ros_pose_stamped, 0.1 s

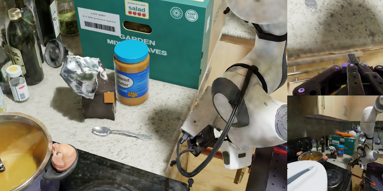R 370 -71 2, 61 -33 -72, -19 -94 27, 1. Camera 230 580 740, 29 -69 -67, -92 -39 0
pose: {position: {x: 0.3699, y: -0.0714, z: 0.0017}, orientation: {x: 0.926, y: -0.046, z: 0.339, w: 0.160}}
gripper: {position: 0.0007}

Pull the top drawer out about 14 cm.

pose: {position: {x: 0.3794, y: -0.0682, z: -0.0231}, orientation: {x: 0.911, y: -0.054, z: 0.379, w: 0.155}}
gripper: {position: 0.0001}
